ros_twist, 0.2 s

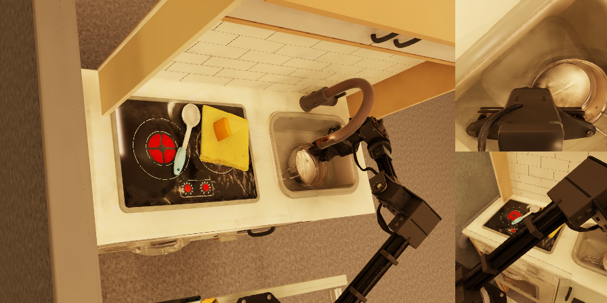R 354 -288 -37, -2 0 -100, -80 60 2, 7. Camera 137 504 700, 22 -58 -78, -13 -81 57

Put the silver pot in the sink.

twist: {linear: {x: 0.004, y: -0.006, z: 0.000}, angular: {x: 0.04, y: 0.01, z: -0.06}}
gripper: {position: 0.028}
